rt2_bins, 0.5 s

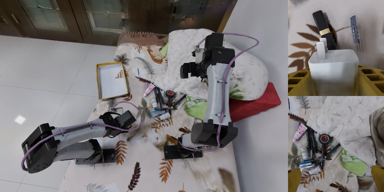R 283 -275 317, 48 -1 -88, -1 -100 0, 94. L 153 104 51, 45 1 -89, 6 -100 2, 42. Camera -179 -8 868, 54 -3 -84, -5 -100 0

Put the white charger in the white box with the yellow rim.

0 128 128 128 128 128 128 0 226 141 146 127 156 97 154
